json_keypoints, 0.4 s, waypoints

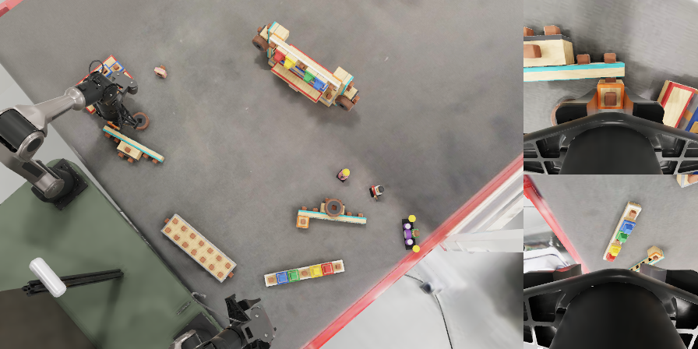R 197 -348 213, 55 -12 -83, 23 97 1, 72. L 242 331 21, -16 -4 -99, -28 96 1, 31. Camera 304 -226 1498, 10 10 -99, 74 -68 0
{"right": {"points": [130.8, -333.6, 312.3, 186.3, -392.4, 212.5, 207.5, -303.4, 213.8]}, "left": {"points": [261.7, 335.5, 139.7, 235.3, 355.4, 21.5, 249.6, 306.5, 21.1]}}

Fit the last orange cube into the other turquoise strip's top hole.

{"right": {"points": [130.8, -333.5, 312.3, 186.3, -392.3, 212.4, 207.6, -302.9, 213.9]}, "left": {"points": [255.7, 337.5, 139.0, 231.7, 349.1, 20.4, 245.7, 313.7, 20.3]}}
